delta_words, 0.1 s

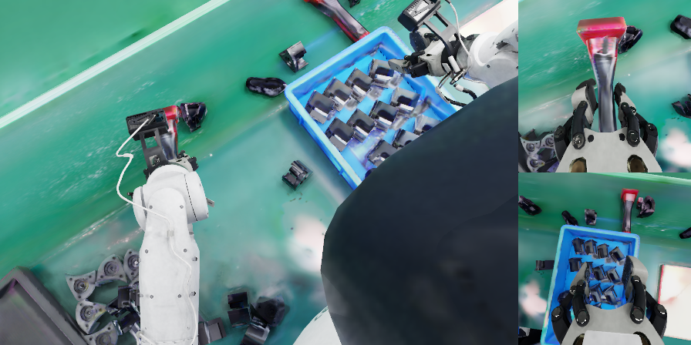R 281 776 485, -50 71 50, 71 1 70, 61. L -177 871 298, -18 80 57, 96 1 29, 31. Camera 992, 0 95 30, 100 0 0

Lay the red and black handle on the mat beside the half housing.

R right 0 tipaway 0 open 1 L right 57 down 16 near 48 cw 1 tipright 1 close 31
